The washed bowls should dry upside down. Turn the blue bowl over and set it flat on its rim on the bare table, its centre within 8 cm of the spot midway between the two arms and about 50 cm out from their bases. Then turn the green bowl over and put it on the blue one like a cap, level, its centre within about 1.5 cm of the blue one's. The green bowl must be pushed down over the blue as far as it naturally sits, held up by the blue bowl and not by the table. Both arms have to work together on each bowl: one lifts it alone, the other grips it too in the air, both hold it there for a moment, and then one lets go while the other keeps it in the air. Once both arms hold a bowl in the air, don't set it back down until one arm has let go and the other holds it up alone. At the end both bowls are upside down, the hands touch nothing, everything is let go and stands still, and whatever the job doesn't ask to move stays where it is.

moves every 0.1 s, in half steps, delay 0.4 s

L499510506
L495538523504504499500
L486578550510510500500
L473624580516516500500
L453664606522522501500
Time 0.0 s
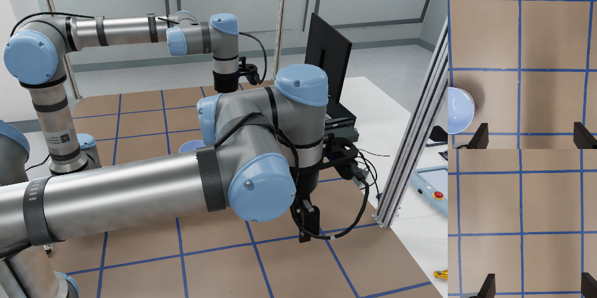C537 R538633366510600501519499402088 L505645484503600500522499402088

L427698623526526502500
L400716631528528502500
L413670601522522503500
L394668595523522505500
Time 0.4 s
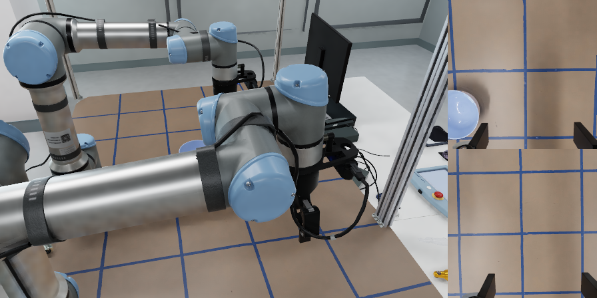C537 R538633366510600501519499402088 L503653489503600503519502402088

L382658586523522507500
L371654579523522507500
L374638568521520509500
L396606550517516506500
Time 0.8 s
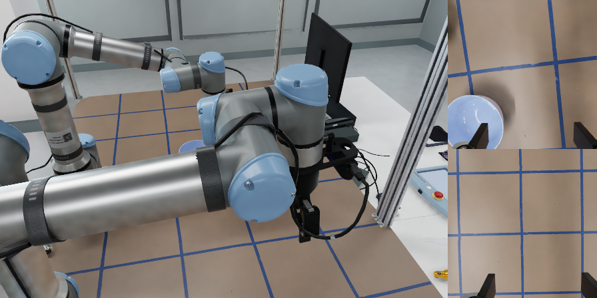C537 R538633366510600501519499402088 L494677503503599513508513401088

L427568533511510505500
L457538519508506502500
L477518509
L488508506
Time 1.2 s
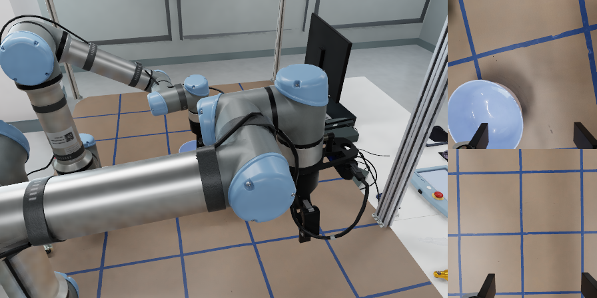C537 R538633366510600501519499402088 L480695512502598522499522402088

L495502503
hold
hold
hold
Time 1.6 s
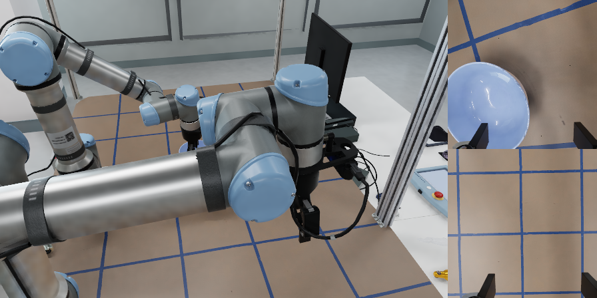C537 R538633366510600501519499402088 L473702515501597526495526403088

hold
hold
L501512504500500502460
L501522506500500502460
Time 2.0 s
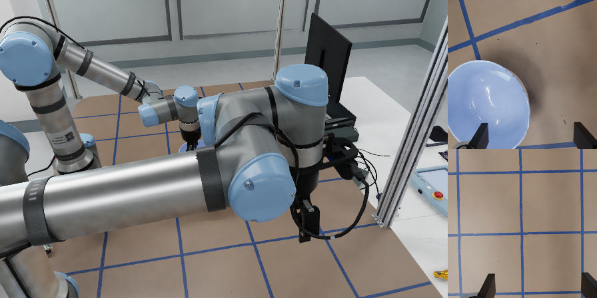C537 R538633366510600501519499402088 L473702516501597526495526404088

L501524506500500502460
L500532508
L500538510500500500460
L500532508500500500469
L500536510498500500484
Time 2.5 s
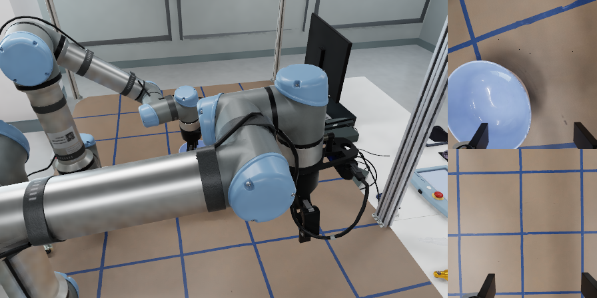C537 R538633366510600501519499402088 L473703516501597526495526404083

L500538510498500500484
L498532508498500502490
L498536508
L498538508
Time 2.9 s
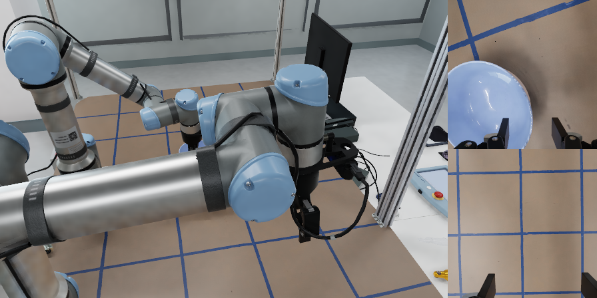C537 R538633366510600501519499402088 L473706517501596526495526404045

L500538508
L500536508
L501532506
L499526504
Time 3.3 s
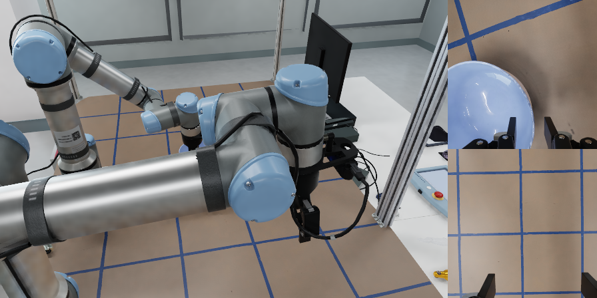C537 R538633366510600501519499402088 L473710518501597526495526404032

L500520502500500500468
L500514502500500500468
L500510500500500500468
L500508500
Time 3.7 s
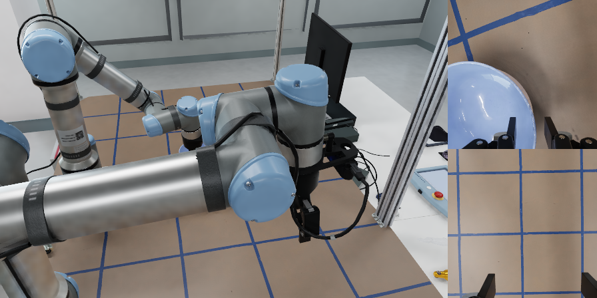C537 R538633366510600501519499402088 L473714520501597526495526403032

L500506500500500500478
L498504500500500500493
L507468485489500502500
L516432473477500501500
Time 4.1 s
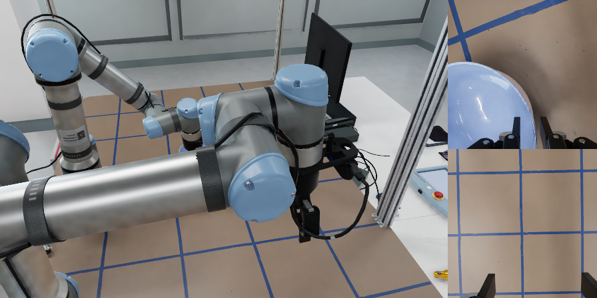C537 R538633366510600501519499402088 L473716520501597526495526403015

L529404453463500502500
L539384439451500501497
L546378426442500503497
L549376419438500502497
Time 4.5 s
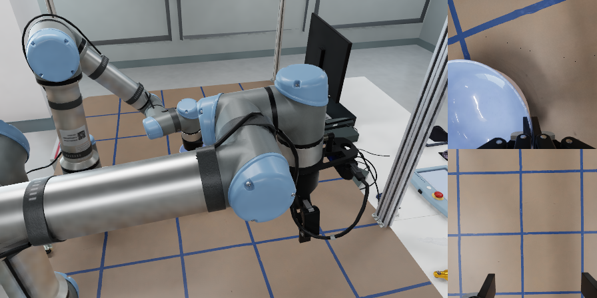C537 R538633366510600501519499402088 L473716519501597525495525403003

L553378414434500503497
L555378410434498503497
L558380409434498503497
L558382407434498503497
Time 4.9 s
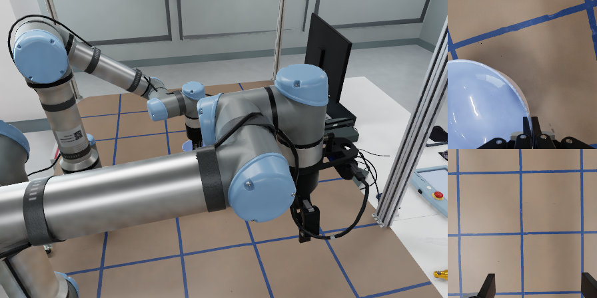C537 R538633366510600501519499402088 L477704513500600506495506400003

L560384407434498503497
L561384405432498503497
L563386406432498503497
L563386406432498503497
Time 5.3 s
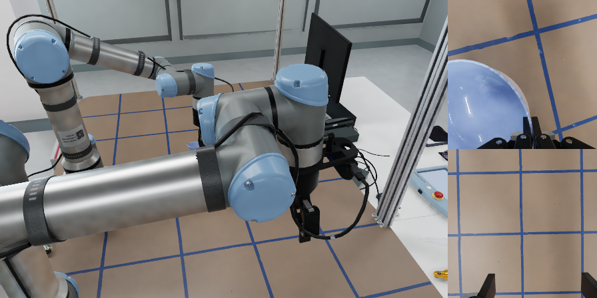C537 R538633366510600501519499402088 L484690502498598479495479402003

L547412429448500502497
L534438450465500500497
L519464471482500500497
L509480486490500500497
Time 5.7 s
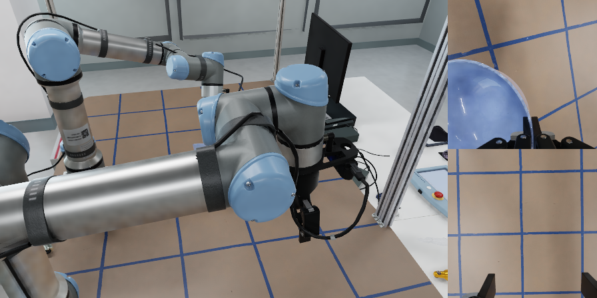C537 R538633366510600501519499402088 L491677491497588453496453412003

L504490493
L503494497
L500496498
hold
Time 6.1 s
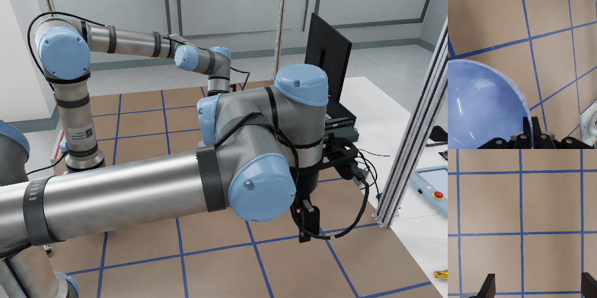C537 R538633366510600501519499402088 L496668484497579438496438421003

hold
hold
hold
L498502498
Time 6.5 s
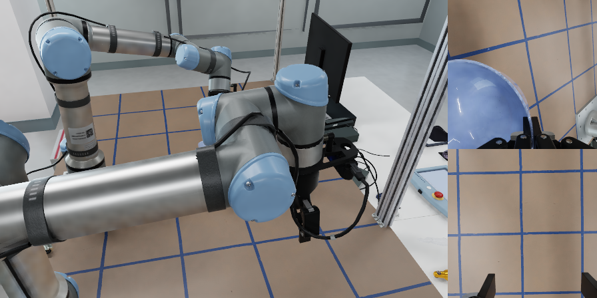C537 R538633366510600501519499402088 L496667483497577437496437423003

L496504491495504503497
L493508478487510505497
L488510462474518506497
L486510445463524510497
L485506433450530511497
L485502423440532511497
L486494417431530513497
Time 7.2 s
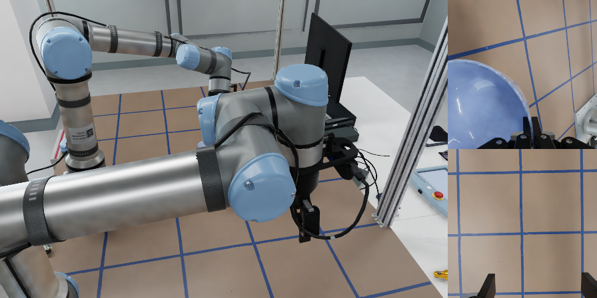C537 R538633366510600501519499402088 L496668483495576435496435424003

L493488414424526511497
L503480415419520512497
L517474418415512511497
L532470425415504511497
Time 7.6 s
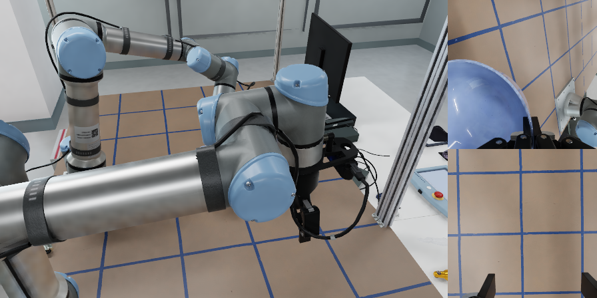C537 R538633366510600501519499402088 L494669475484562424491422438003

L546470433417496512497
L560472442422488511497
L571478451429480513497
L579486459438476512497
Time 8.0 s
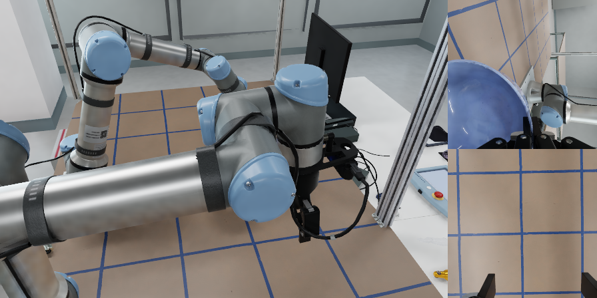C537 R538633366510600501519499402088 L493667465473533410491406468003

L586496464445472514497
L587506471456472514497
L582512476464472514497
L574518482473474512497
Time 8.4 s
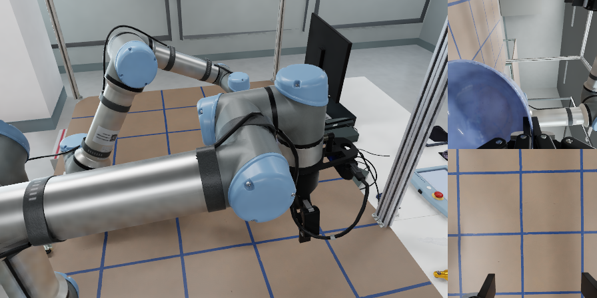C537 R538633366510600501519499402088 L500663458475500403496400501003

L561518485481478512497
L545516490486484509497
L528512492492490506497
L517508496495494503497
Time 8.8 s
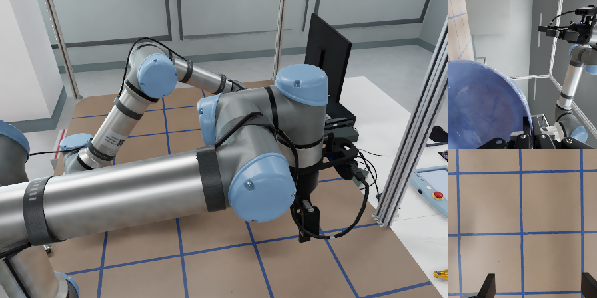C537 R538633366510600501519499402088 L510663454487479403500402521003

L509506498
L505504497
L500502498
hold
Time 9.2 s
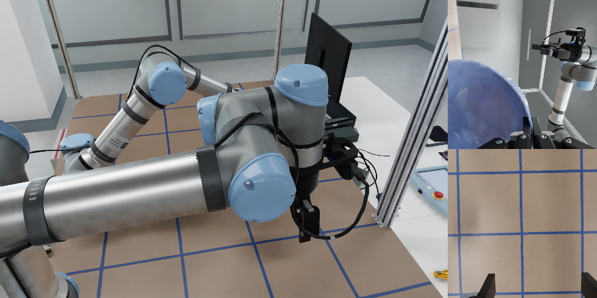C537 R538633366510600501519499402088 L516664453495473404502404527003

hold
hold
R503504505
R508518520506500499500
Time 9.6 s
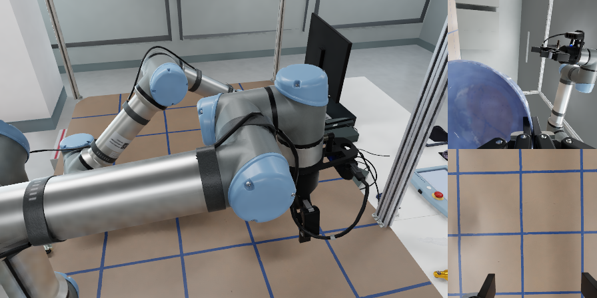C537 R538633366510600501519499402088 L516665453497472404502404528003

R516540547517502498500
R523566577528502496500
R529590607538504494500
R531608634549504493500
R526622656557504493500
R514626673565502494500
R497626682571500496500
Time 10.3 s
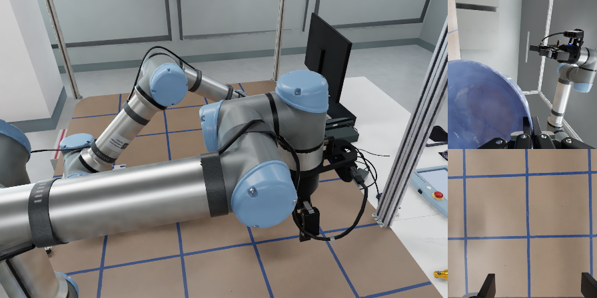C537 R540637371511599506519504402088 L516665453497472404502404528003

R478620686574498499500
R454608682576496499500
R432594673576492501500
R410578660575490503500
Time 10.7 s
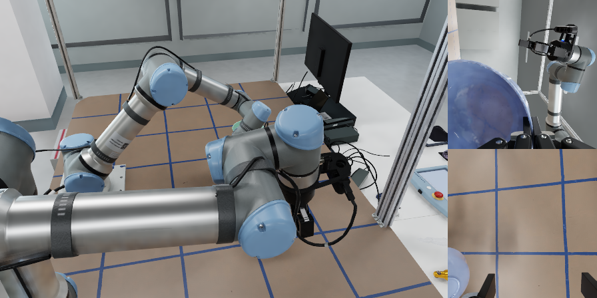C537 R543650388514595528518526405088 L516665453497472404502404528003

R394562642571488504500
R382546621567486505500
R379532599558486505500
R384520578550486505500
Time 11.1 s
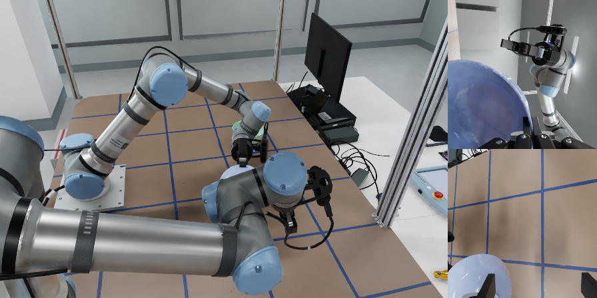C537 R539664410514581556519553418088 L516665453497472404502404528003

R398512559540488505500
R423506540530490505500
R447502525520494503500
R470502514512496503500
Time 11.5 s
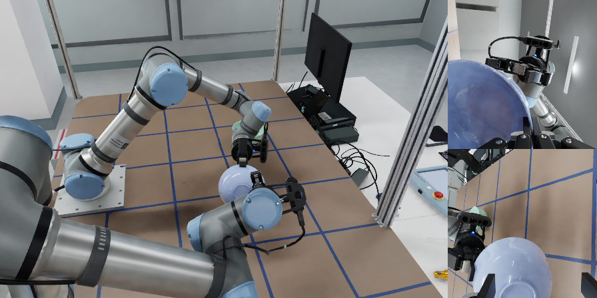C537 R527670426510563577522574437088 L516665453496472404502404528003

R484502509506498501500
R491502504
R495502503
hold
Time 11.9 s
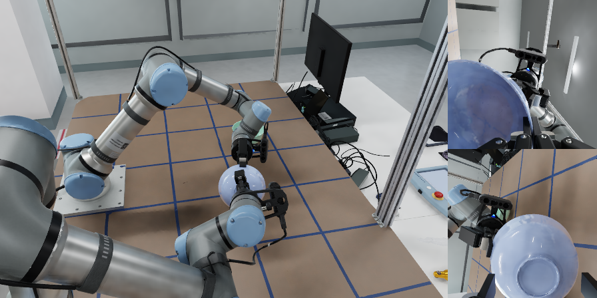C537 R517671431505551586523583449088 L516665453496472404502404528003

hold
hold
hold
hold
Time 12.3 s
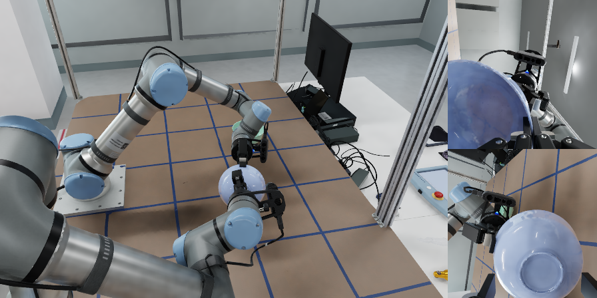C537 R515671432505550587523584450088 L516665453496472404502404528003

R502502500500500500476
R502506502500500500476
R501508504500500500476
R501508504
R501508504500500500489
R501508504
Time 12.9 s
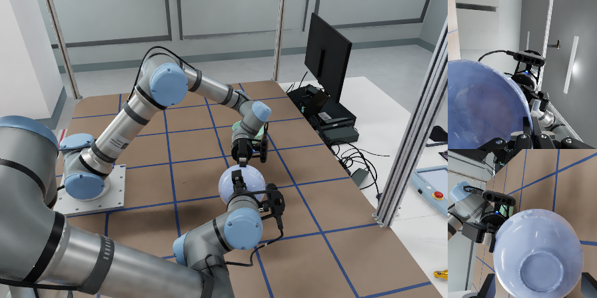C537 R515671432505550587523584451088 L516665453496472404502404528003

R501508504
R501508504
R501508504
R501506504
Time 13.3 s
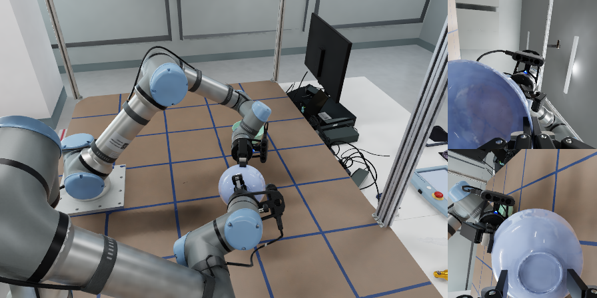C537 R515672433504550587523584451063 L516665453496472404502404528003

R501506504
R503506505
R503506507
R503504507
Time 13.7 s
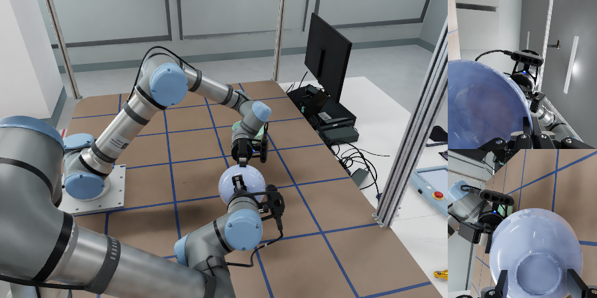C537 R515673433504550587523584451064 L516665453496472404502404528003

R503504507
R503504507
R503502505
hold
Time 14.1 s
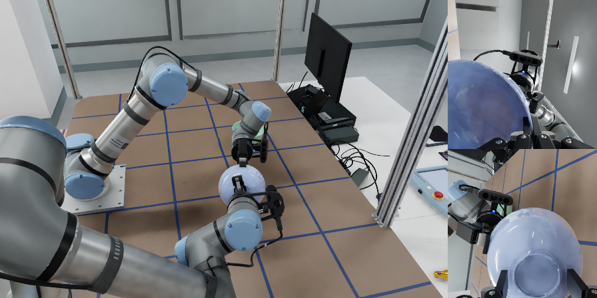C537 R515674434504550587523584451064 L516665453496472404502404528003

hold
R502500500500500500460
R502498500500500500460
R502498500500500500460
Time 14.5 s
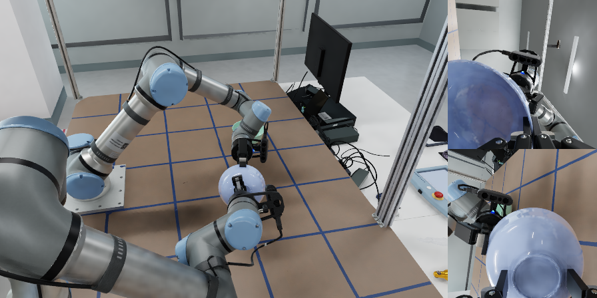C537 R515675435504550587523584451064 L516665453496472404502404528003

hold
R500498500500500500460
R500498500500500500460
R500500500500500498460
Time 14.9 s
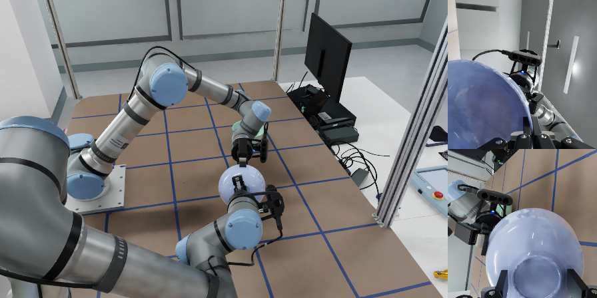C537 R515675435504550587523584451058 L516665453497472404502404528003

hold
hold
hold
hold
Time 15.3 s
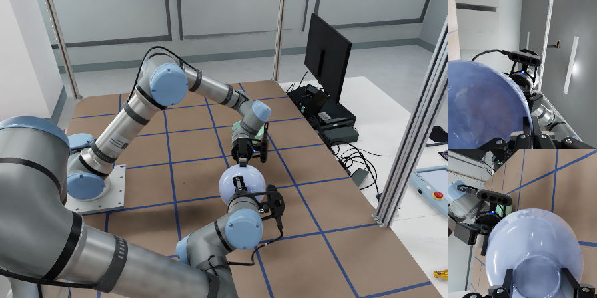C537 R515675435504550587523584451053 L516665453497472404502404528003

hold
hold
hold
hold
hold
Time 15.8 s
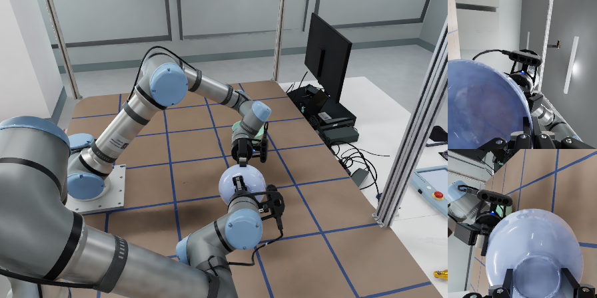C537 R516675435505550587523584451053 L516665453497472404502404528003

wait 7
L500500498500502500535
L500500498500502500535
L500500498500502500535
L500502498500502500535
L500502500500500500526
L500504500500500500511
hold
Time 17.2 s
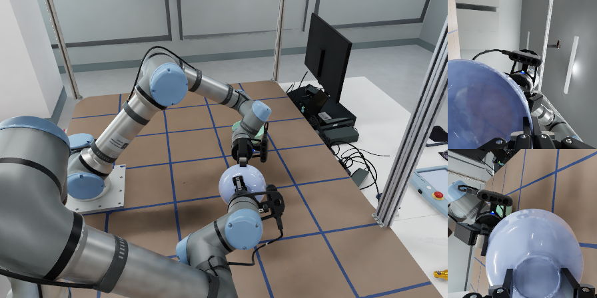C537 R516675435505550587523584451053 L516665453496472404502404528008

hold
hold
hold
hold
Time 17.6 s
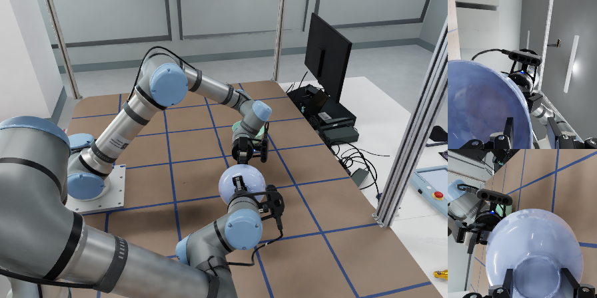C537 R515675435505550587523584451053 L516665453496472404502404528038

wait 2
L501502513
L501504523
L503508533
L501510541
L502512546
L501512548
R498510498484500500490 L503512548
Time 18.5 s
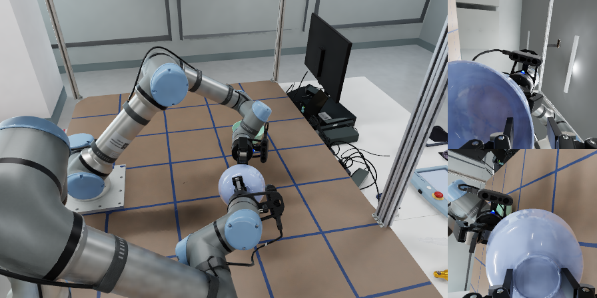C537 R515675435505550587523584451053 L516665453496472404502404528038

R497524495469500503490 L503512548
R495536493454500504490 L503514548
R494542490446500504490 L501514548
R494546490442500503490 L501512548516500500500
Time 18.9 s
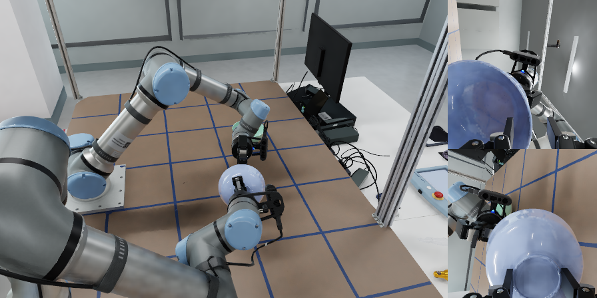C537 R515675435505550587523584451053 L516667459496472404502404528038

R492548488440500503490 L501510548533500499500
R492548488438500502490 L503508548550500497500
R492548488438500502490 L503504548561500495500
R492548488437500504490 L507504549566500497500
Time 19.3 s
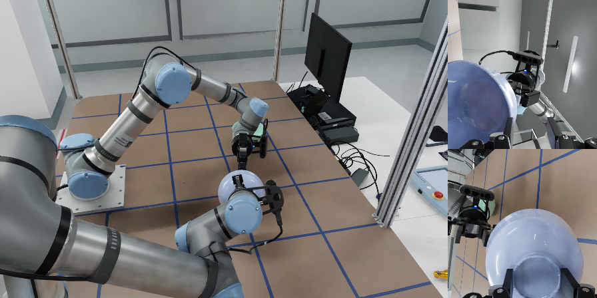C537 R515679434504563577522575438053 L517669464496472404502404528038

R492550488437500504490 L509504551571500496500
R492552488437500504490 L509504551571500496500
R492550488437500504490 L509506551571500496500
R493550486436498504490 L511506552571498496500
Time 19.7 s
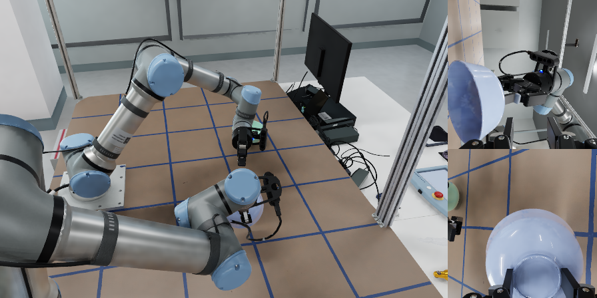C537 R514684433503581559522557421053 L517670470495489401501401511038

R493550486436498504490 L511508550573498496500
R493550486436498504490 L511510550573498496500
R494548488437500504490 L511510550571498496500
R496538491452500503490 L508506539554500496500
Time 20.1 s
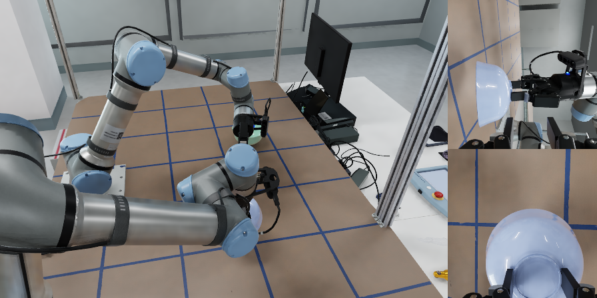C537 R513690432502593537521535409053 L517671475495518402500402482038

R497536493467500503490 L508506537548500497500
R497534495481500502490 L507506534542500497500
R498534498490500500490 L507506532540500497500
R498534498 L505506530535500498500
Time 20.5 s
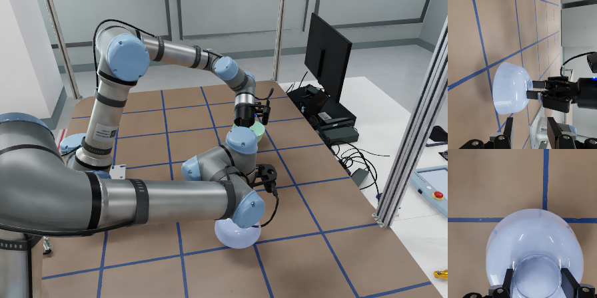C537 R513696430500599511521511403053 L519673481495546411498411454038

R498532498 L506506528533500497500
R498532498 L504506526529500498500
R498530498 L505506524527500498500
R498528498 L503504521525500498500
